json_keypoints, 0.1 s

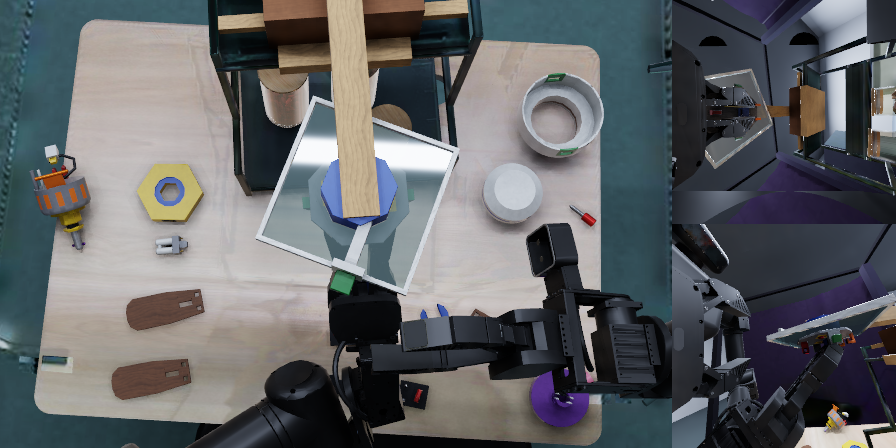R 213 9 402, -9 96 28, -19 26 -95, 83. L 375 43 352, 77 11 63, -14 99 0, 18. Camera 167 53 1206, 20 1 -98, 6 -100 0
{"right": {"points": [223.5, -105.4, 368.5, 222.4, -4.0, 450.9, 202.8, 22.6, 353.2]}, "left": {"points": [283.3, 29.9, 276.1, 372.9, 61.7, 351.8, 378.1, 23.9, 351.9]}}

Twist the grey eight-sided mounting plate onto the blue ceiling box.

{"right": {"points": [223.6, -105.4, 368.5, 222.5, -3.9, 450.7, 203.0, 22.6, 353.4]}, "left": {"points": [283.4, 33.0, 276.5, 374.3, 53.6, 352.9, 376.5, 30.7, 353.0]}}
